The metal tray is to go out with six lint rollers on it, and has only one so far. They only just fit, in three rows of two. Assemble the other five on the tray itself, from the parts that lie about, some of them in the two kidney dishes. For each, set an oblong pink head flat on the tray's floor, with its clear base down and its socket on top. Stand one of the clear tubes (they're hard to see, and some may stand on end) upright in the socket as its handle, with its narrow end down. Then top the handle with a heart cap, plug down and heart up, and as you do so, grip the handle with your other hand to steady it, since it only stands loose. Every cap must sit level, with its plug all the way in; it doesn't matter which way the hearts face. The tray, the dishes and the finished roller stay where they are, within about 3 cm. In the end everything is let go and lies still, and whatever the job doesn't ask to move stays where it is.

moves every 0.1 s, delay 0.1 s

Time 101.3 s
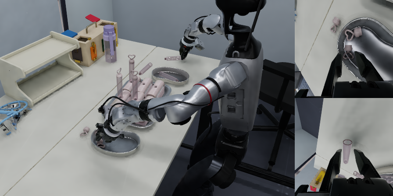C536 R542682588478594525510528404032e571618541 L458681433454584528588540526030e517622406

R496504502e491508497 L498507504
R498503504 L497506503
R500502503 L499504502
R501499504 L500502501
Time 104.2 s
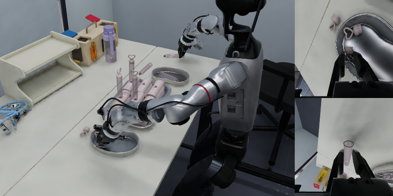C536 R538678588473593525505528404019e570617540 L457681432454585527588540525020e517622406

R460470469489529515490 L527459537492536513490
R458473463483538518490 L539464553489550518490
R464474463480541517490 L545471557487554520490
R473479462478540516490 L549476559487555523490
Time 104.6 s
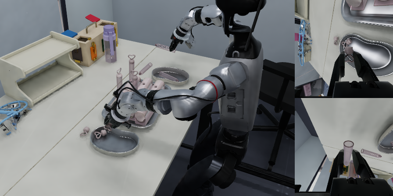C536 R526667581466590528466515407019e571608540 L466668442454581537583554486020e521614401

R480482465477538514490 L549477557486554526490
R486487462475536513490 L549481553485551530490
R485489458472534513490 L549483552484550532490
R486492451468534512490 L546486549483547534490
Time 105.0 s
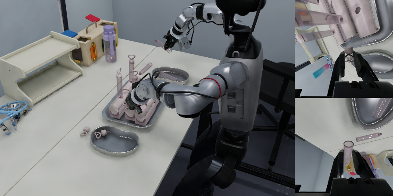C536 R522662571465591523426488434019e573606540 L482661460458575551538566435020e522611400

R486494447463535510490 L542488547483546535490
R484494439458533507490 L537491546484545537490
R482493434454531505490 L534492546484546539490e479517527
R478488432452526501490 L530494547485546539490e479515532
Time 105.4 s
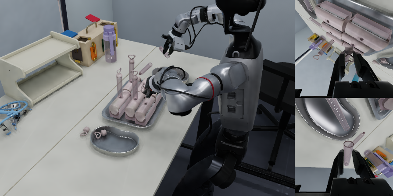C536 R520662554462593500409463482019e577606541 L497657477461569560470552420020e517614406

R475485432451522499490 L524492547487545540490
R470477433452517497490 L513491541491538536490
R469473435452514496490 L510495534493531531490
R467466439452510495490 L506497524495522522490
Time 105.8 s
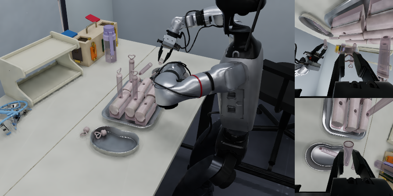C536 R512659532461584461408470527019e572608540 L506654493466561572418518446020e510617417

R467462442452508495490 L505497518497516516490
R467459450455507496490 L502498509499509509490
R469459455458506496490 L501498505500504504490
R473476466469504498490 L501498503
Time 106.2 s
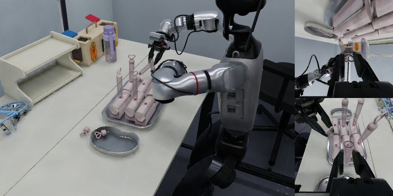C536 R501650513461557427411499546019e562613537 L507654499469558575408502461020e509616422

R476493475479502500490 L501498502
R484500485489500502490 L501498502
R489497492494500504490 L502498502
R494492496497500504490 L501498502
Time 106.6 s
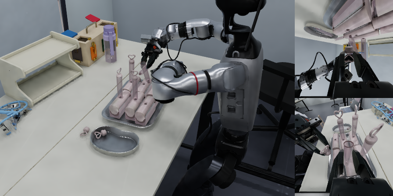C536 R495650506461542418413513548019e555619533 L507654499469558575408502461020e509616422

R496492494498499504490 L501498501
R497492494498499503490
R498492494498499503490
R498492494498499503490
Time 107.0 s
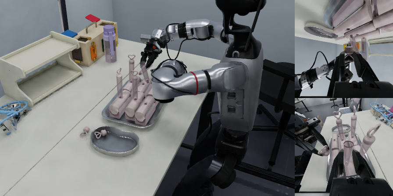C536 R494650506460541418413512548019e555619533 L507654499469558575408501461020e509616422

R498492494498498503490
R498493496498499502490
R499495498
R499497499
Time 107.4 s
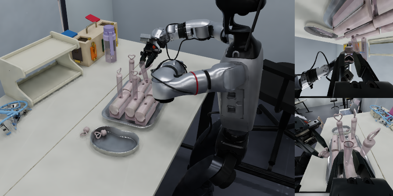C536 R494649505459539417413511548019e555619533 L507653499469558575408501461020e509616422

hold
hold
hold
R497499499
R495498497498500501490
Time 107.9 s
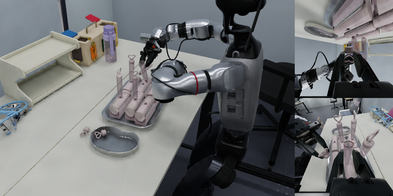C536 R494649505459538417413511548019e555619533 L507653499469558575408501461020e509616422

R494500497
R494501497
R496504498
R498505500
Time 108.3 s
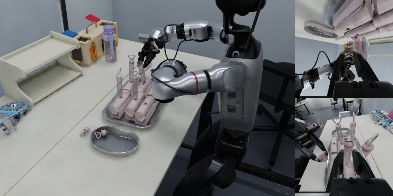C536 R491648503459536416413511547019e553620531 L507653499469558575408501461020e509616422

R499505501
R500506500
R500505500
R500505500
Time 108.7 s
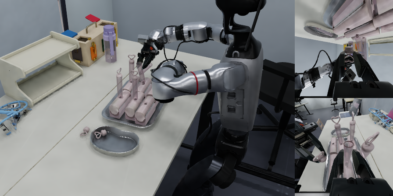C536 R491649503459536416413511548019e552621531 L507653499469558575408501461020e509616422

R500505500
R501505501
R501505501
R501506500
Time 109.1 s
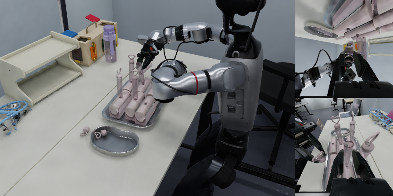C536 R491649503459535416413510548019e552621530 L507653499469558575408501461020e509616422

R502506501499500501490 L496493502499498501490
R503505502498500503490 L491486502498495501490
R505505503496500506490 L484473505496491501490
R507506504495500508490 L478465506496488500490
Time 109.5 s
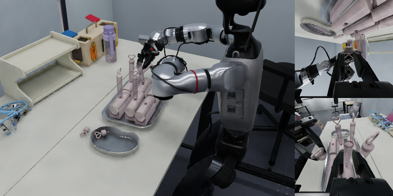C536 R491649503458532415412508547019e553623531 L505649500465557574409498459020e509613424

R508506506494500509490 L476464509497488497490
R509506506494500509490 L476469510499489494490
R506506503496500505490 L480487512499492494490
R504506501 L485503513499494494490
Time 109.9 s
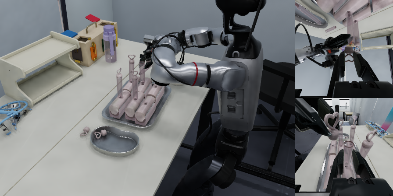C536 R493649505454519413412501547019e555627532 L497637504456559568415497448020e509605429

R502507501 L490510509499496496490
R502507500 L492511504499497498490
R502507501 L496508501
R502507500 L498504501
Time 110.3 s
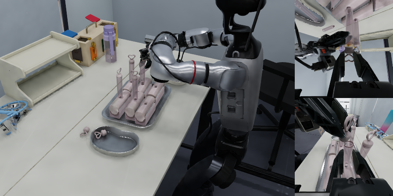C536 R493649505454518413411500547019e555627532 L494638507456562565417500444020e508606433

R502507500 L499503500
R502506500 L499503500
R502506500 L499503500
R502505500 L499503500
R501505501 L500502500
R501505501
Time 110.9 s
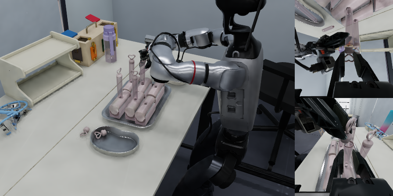C536 R493649505454517413412499547019e555628532 L493639507456562565417500444020e508606433

R502505500
R502505500
R502505500
R501505501
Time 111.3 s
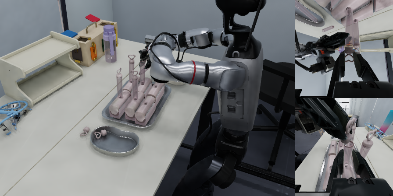C536 R493649505454517413412499547019e555628532 L493639507456562565417500444020e508606433

R501505500
R502505500
R501505500
R501505500 L500497500
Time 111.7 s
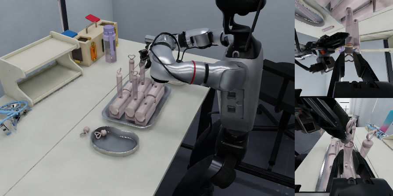C536 R493649505454517413412499547019e555628532 L493639507456562565417500444020e508606433

R502505500 L500495500
R502505500 L502490496501502503490
R502504500 L503484492502503507490
R501505501 L509494488506506508490
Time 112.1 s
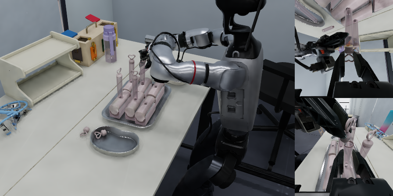C536 R493649505454517413412499547019e555628532 L493638506456562565417499444020e509606431

R501505501 L514506487509508507490
R502498500 L520519487512510504490
R502491500 L524522490513511503490
R503489500504499494490 L527523492510511503490
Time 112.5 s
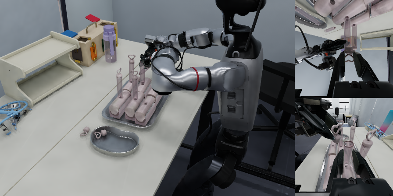C536 R494649505453518413412501547019e556627532 L497643500458553573413501450020e509611423

R503486501506499492490 L528523493507510505490
R502482500508499491490 L523517496504508505490
R503485502509499489490 L517512497503506504490
R502490499505499493490 L509504499502504503490
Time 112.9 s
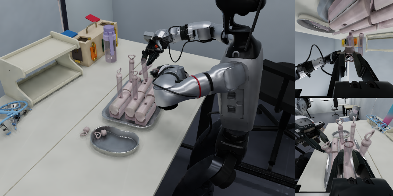C536 R495647507456531415413508548019e557621534 L506652497464546581409502459020e510619418

R500494499 L505502499
R498497498 L503500500
R495499497 L502501499
R494499496500499503490 L503501499
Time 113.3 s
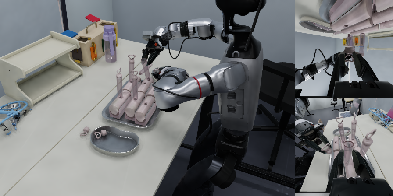C536 R496647506459536416413513548019e557619535 L507652497465545582408500460020e511620417

R494498498500500504490 L502501500
R495496499500500504490 L502500500
R496496499500499504490
R496494499500499504490
